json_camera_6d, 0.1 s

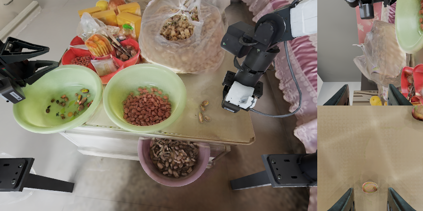R 227 -7 496, -10 67 73, -89 -40 24, 35. L -264 -113 369, 97 -20 14, -1 55 84, 40. Camera 437, 1 -53 -85
{"right": {"position": [0.227, -0.007, 0.496], "rotation": [-0.452, 0.627, -0.635, -0.886, -0.397, 0.239], "gripper": 0.035}, "left": {"position": [-0.264, -0.113, 0.369], "rotation": [0.248, 0.812, -0.529, -0.011, 0.548, 0.837], "gripper": 0.040}}

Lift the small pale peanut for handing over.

{"right": {"position": [0.226, -0.001, 0.498], "rotation": [-0.446, 0.624, -0.641, -0.890, -0.384, 0.245], "gripper": 0.029}, "left": {"position": [-0.264, -0.115, 0.367], "rotation": [0.253, 0.816, -0.519, -0.009, 0.538, 0.843], "gripper": 0.041}}
